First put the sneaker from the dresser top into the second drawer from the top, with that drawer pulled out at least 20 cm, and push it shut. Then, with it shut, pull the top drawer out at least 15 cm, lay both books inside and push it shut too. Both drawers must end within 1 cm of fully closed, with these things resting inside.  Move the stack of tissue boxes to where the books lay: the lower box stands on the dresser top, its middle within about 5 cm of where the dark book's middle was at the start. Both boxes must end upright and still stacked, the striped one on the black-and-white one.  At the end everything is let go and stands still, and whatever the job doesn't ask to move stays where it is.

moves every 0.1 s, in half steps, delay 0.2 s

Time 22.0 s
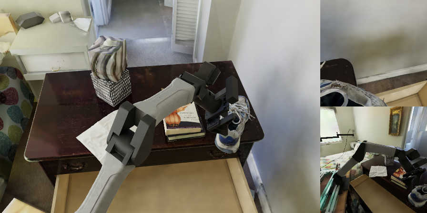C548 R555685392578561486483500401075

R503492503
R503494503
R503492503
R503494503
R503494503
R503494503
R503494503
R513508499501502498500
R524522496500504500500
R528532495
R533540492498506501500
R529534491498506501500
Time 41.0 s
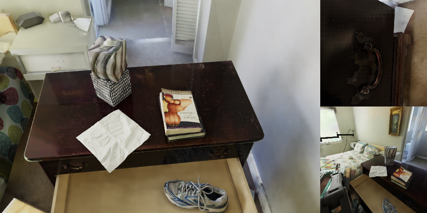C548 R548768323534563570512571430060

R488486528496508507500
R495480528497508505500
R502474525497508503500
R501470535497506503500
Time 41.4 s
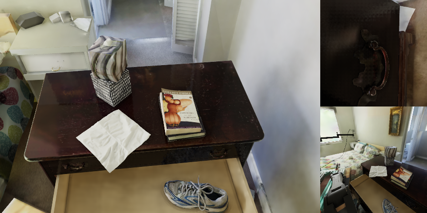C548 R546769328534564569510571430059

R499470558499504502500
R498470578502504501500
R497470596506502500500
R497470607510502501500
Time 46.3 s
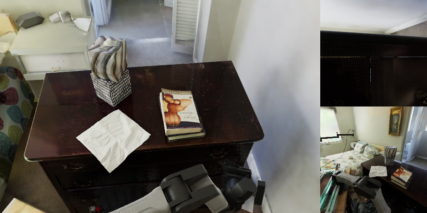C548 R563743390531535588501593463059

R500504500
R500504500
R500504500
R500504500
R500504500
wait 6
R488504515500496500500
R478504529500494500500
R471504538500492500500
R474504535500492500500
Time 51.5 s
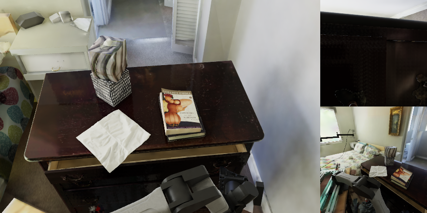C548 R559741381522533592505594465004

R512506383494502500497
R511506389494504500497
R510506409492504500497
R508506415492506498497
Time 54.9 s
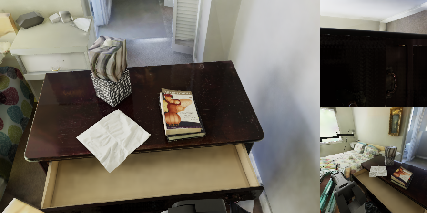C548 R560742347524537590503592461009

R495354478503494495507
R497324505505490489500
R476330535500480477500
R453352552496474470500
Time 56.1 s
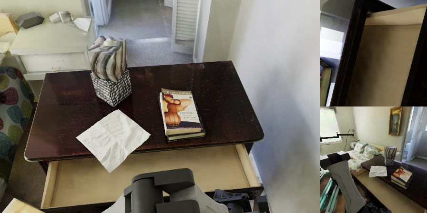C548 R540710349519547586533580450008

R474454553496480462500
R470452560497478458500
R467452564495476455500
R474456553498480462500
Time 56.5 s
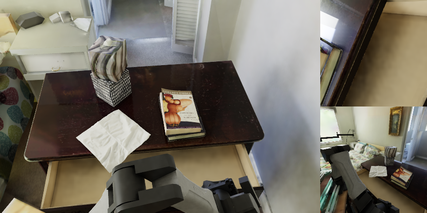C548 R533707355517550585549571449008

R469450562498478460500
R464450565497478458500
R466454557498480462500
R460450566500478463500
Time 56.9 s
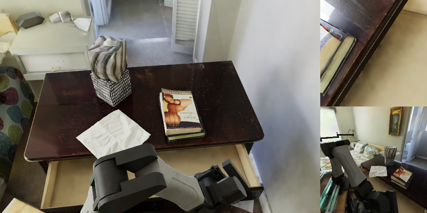C548 R525705360517554583563558449008

R459448568498480460500
R460452564499482465500
R454448571499480465500
R454448573499480465500
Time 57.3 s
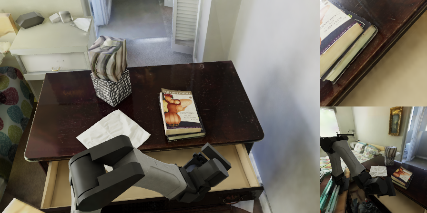C548 R514702367516558580578543454008

R448450571499482465500
R441448573500482467500
R441448573500482467500
R441448573500484467500
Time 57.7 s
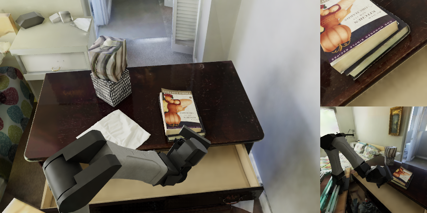C548 R506699374516560578586529459008

R460456558504488476500
R456458557504488478500
R449458559502488478500
R435454567498486475500
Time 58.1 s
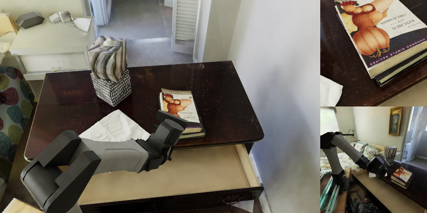C548 R498695381518561577593515466008

R441458559503486482500
R454462564502488486500
R464464573500490484500
R473462569504492486500
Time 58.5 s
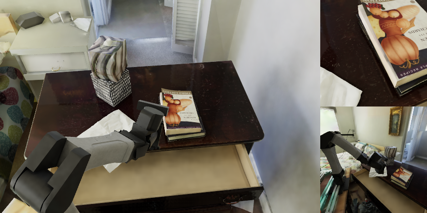C548 R489693387520563575596503472008

R481470580506490493500
R499490572506496500500
R509500575505498503500
R507500576507496504500
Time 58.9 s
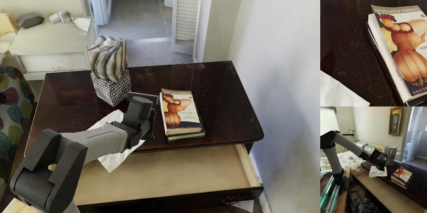C548 R488692395523563574597494475008

R504496578509494504500
R500496579509492504500
R497504574509492506500
R494510571509492506500
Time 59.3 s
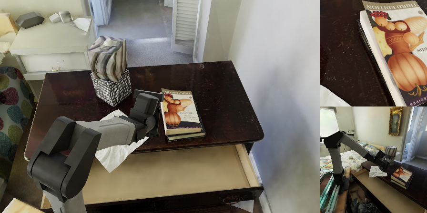C548 R491695399524566572596494474008

R490512568509492506500
R489506565509492506500
R488498567511492505500
R486486562514492504500
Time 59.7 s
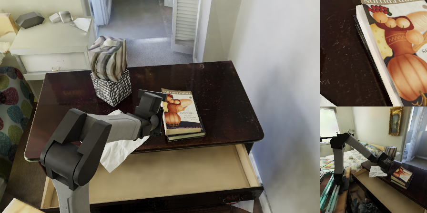C548 R493702402522569569596495474008

R484488560513492506500
R485490558513492506500
R486494560511492505500
R484496560511492505500
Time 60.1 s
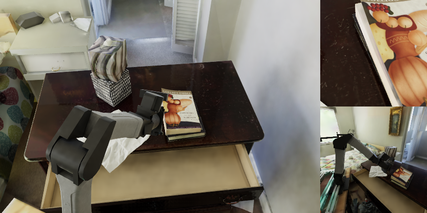C548 R493703404522569569597495474008

R485496558511492505500
R481492555511492505500
R482488551513492506500
R480484551513492506500
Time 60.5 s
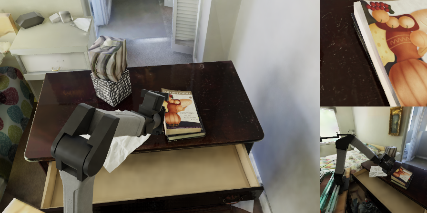C548 R494705405521570568597495474008

R481482549513492506500
R481482549513492506500
R481484549513492506500
R481486540511494505500
R484490529509496504500
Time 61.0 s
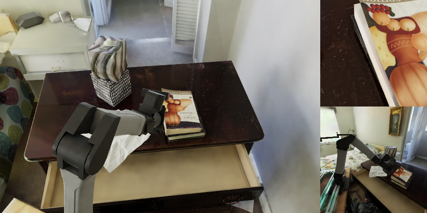C548 R494704408521569569597495475008

R489492518509498506500
R495494511507498506500
R496496507
hold
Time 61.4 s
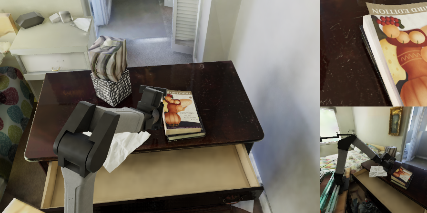C548 R492703411519567571597497477008

hold
hold
R505502497
R503502497
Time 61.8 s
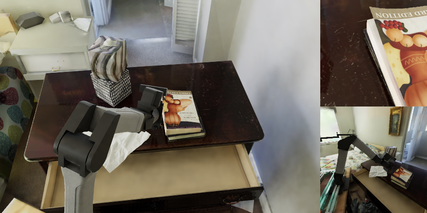C548 R491703412518567573597499478008

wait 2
R517500490499504498500
R534500482499508498500
R548500475498512499500
R559500472498516499500
R558502478499514498500
R550504484498512499500
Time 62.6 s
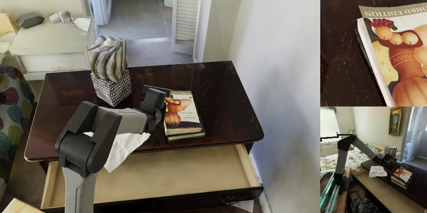C548 R498703409522566572596499472008

R547508488498510499500
R556508486499512498500
R567508483499516496500
R573508482499518496500
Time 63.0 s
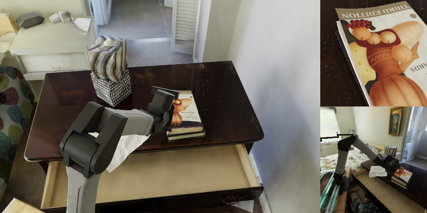C548 R502703409522566572595500470008

R577508483500518494500
R579506484498518493500
R578502486498518491500
R580500488498518491500
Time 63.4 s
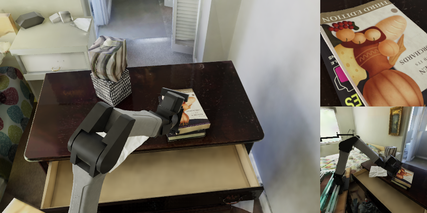C548 R510704408526565571594502465008

R573498488498516491500
R567498491498514491500
R558498491498514491500
R542500488498512493500
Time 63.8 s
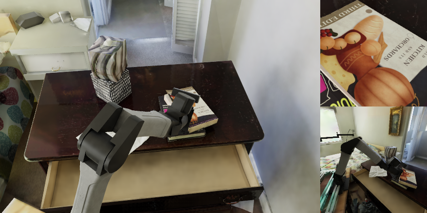C548 R520703409531563571591501459008

R538502489496510493500
R538502489496510493500
R540502488496510493500
R541502486496512493500
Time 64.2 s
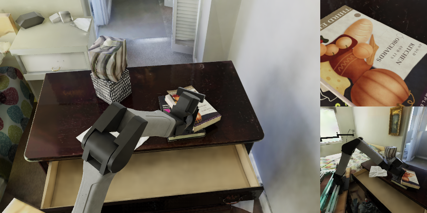C548 R523703410532562571591501458008

R541502486496512493500
R539504486496510493500
R535504486495510495500
R527506484495510495500
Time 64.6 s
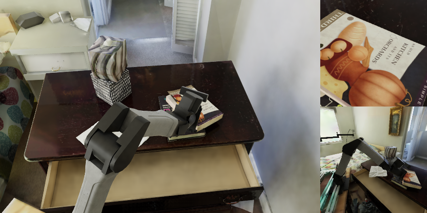C548 R526702410534561571590501457008

R523506483493508494500
R521508485493508494500
R521508483493508494500
R521508485493508496500
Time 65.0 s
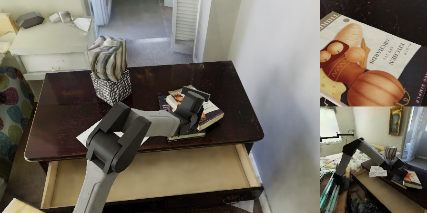C548 R527702410534561571590500456008

R521506485495508497500
R517508484495508497500
R510508486494504498500
R505508489
R504506491
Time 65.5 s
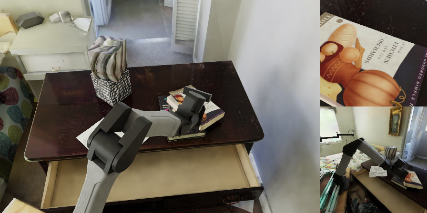C548 R529702409537561570589499454008

R503508490
R500506492
R497506495
R495506495
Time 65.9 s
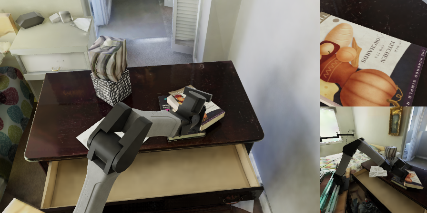C548 R530702409538561569588497453008

R495506497
R495506497
R494506498
R494504498
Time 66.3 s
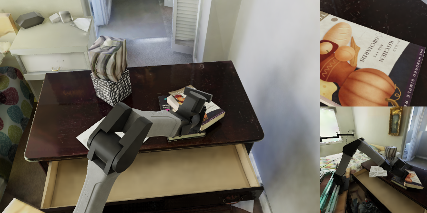C548 R530702408539562569588497453008

R494504500
R495500503
R494494509
R494490513505498497500
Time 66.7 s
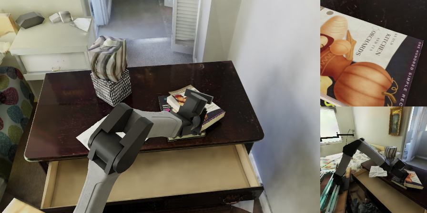C548 R530704407538564566588497452008

R495490511505498497500
R495490511505498497500
R509488488511504511500
R521486466516508525500
R528486449519512536500
R531484436521516545500
R518484447522514551500
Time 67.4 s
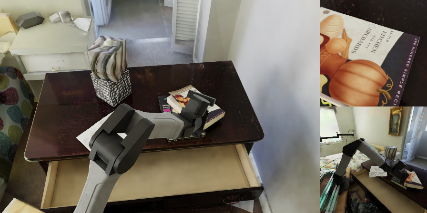C548 R535704401537564567585506447008

R505480466523510554500
R495476495525508554500
R492484508525508554500
R483500516523510560500
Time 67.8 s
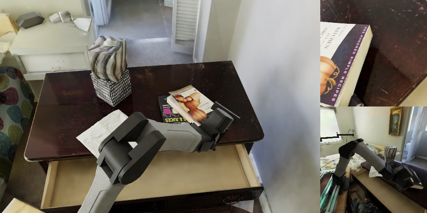C548 R542701394531563571576528441008

R481508518521510561500
R486506515520512563500
R490500514521514561500
R492494514521514559500
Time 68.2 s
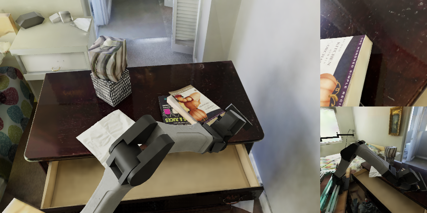C548 R542702397522563575565548441008

R492492514521514559500
R493490517521514559500
R493492517523514562500
R496490515523514562500
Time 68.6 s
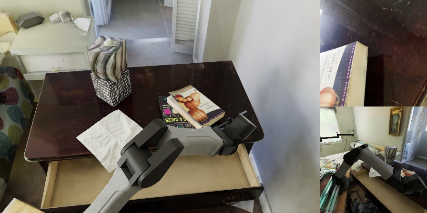C548 R544701399515560579546566441008

R496490515523514562500
R493490511516510548500
R493488511515510545500
R497484512517510544500
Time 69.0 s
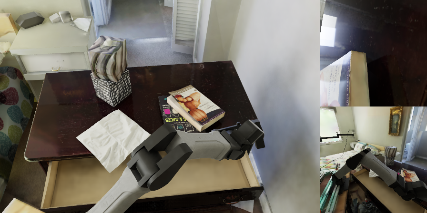C548 R546701401508555583524580445008

R499486510516508540500
R504488509516510540500
R508488510518510542500
R509484513518508534500
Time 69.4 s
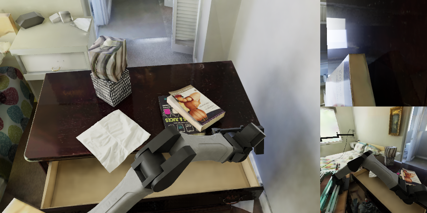C548 R546701403503552586504585448008

R508482510515506523500
R504482507513502514500
R503480505511500507500
R503484503509498504500
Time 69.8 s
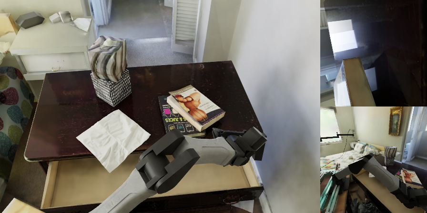C548 R547701404501549587493587451008

R501488502507498504500
R504488501507498504500
R504490501506500502500
R502494501
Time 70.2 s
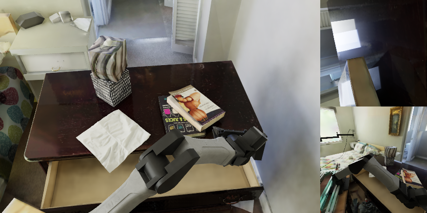C548 R547699404500547588491588453008

hold
hold
R496504499
R496506499
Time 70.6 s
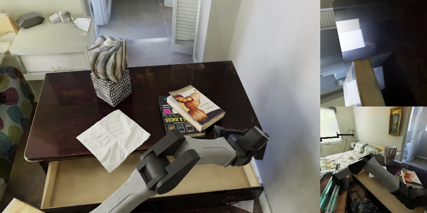C548 R547698404501545589491589455008

R496506499
R496506499
R496506499
R496506499
R496506499
R498504499
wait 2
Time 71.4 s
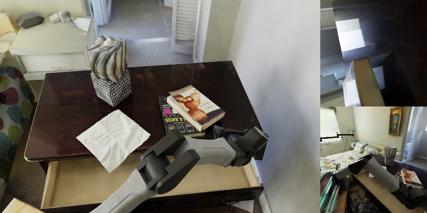C548 R547699404500545589491589455008

hold
R499502510501498498540
R497504518501496496540
R499506527503496495539
R501506533504494493517
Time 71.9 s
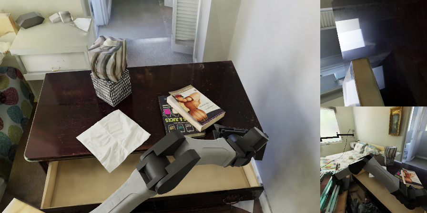C548 R547700404500546589491589455050

R501500544504494491505
R502492548507492489500
R503490552507492487500
R505490553507492487500
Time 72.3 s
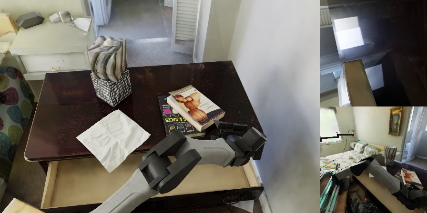C548 R546702408498545589492589455061

R502494548507494487500
R501492533506496491500
R502494530504496493500
R507490529504496493500
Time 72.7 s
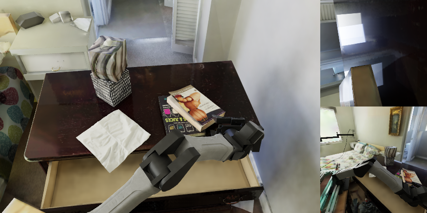C548 R546703414497543590498590457061

R506490531504496493500
R499492529503496495500
R494496530503496495500
R494500530503496497500
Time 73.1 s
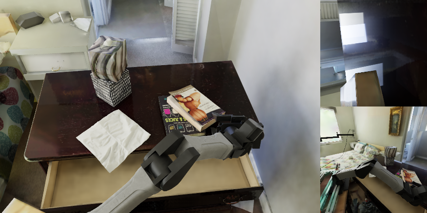C548 R547703417497541591501591459061

R499498527503496495500
R501492521
R502488515
R503488511
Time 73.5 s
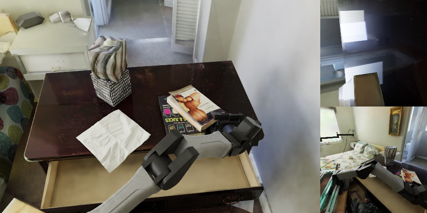C548 R546704419496541591502591459061

R503486511
R501488511
R499490510
R498496508
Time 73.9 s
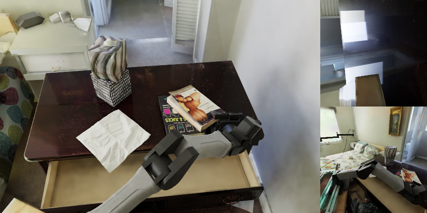C548 R547703419496540591503592460061

R498498506
hold
R501504498
R501504498
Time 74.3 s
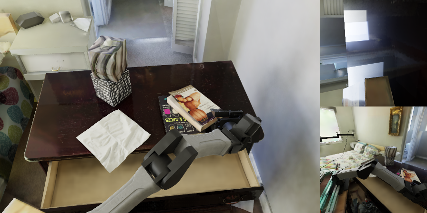C548 R546702421496540592504592460061

hold
R501502498498502501460
R501502498499502502460
R501500498499500502460
R501496498500500500468
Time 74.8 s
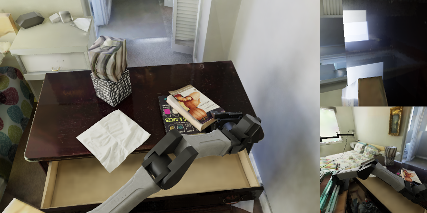C548 R546703421496540592503592460034

R501498498500500500468
R501498498500500500468
R498468493504500493490
R495438486507498487490
R493412481513496481490
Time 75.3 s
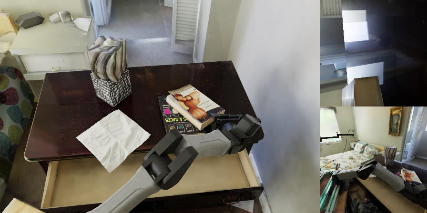C548 R546703420496540592503592460033

R492384477517494476490
R492360475521494468490
R496342470524494463490
R502360476524494465470
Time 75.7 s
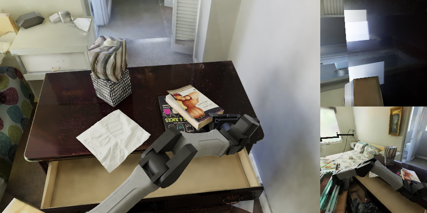C548 R543697418496539592505592461030

R506376454523502469472
R506394431520510472474
R504408424516514477475
R509412420514518477475
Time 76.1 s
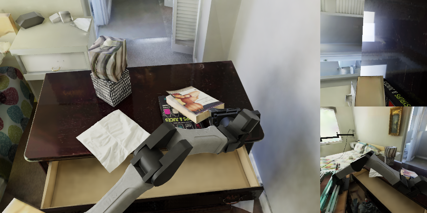C548 R541689413500535594512593465026

R512418416512522478490
R507420419512524478490
R509420418512526478490
R510420416512528478490
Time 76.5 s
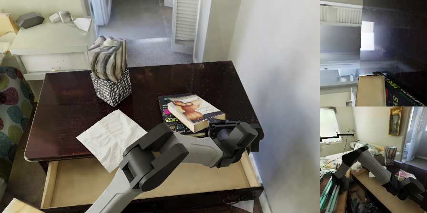C548 R539688398510536593509593464025

R511420420512528478490
R512420416510528478490
R512420414510530478490
R511422420510528478490
